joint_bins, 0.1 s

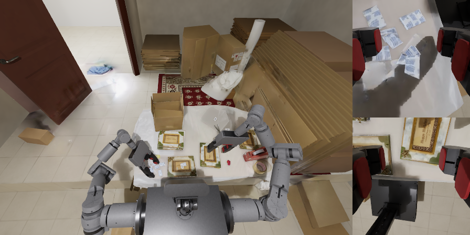R joints 1 56 47 -88 88 125 52, 416 -297 259, 13 16 -98, 2 -99 -15, 106. L joints -135 -69 135 -89 -75 100 52, 364 200 31, -25 -43 -87, -95 30 13, 106. Camera -81 49 1256, 64 -4 -77, -4 -100 2

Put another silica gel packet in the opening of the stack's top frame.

128 128 128 128 128 128 128 255 129 129 128 128 128 128 129 255
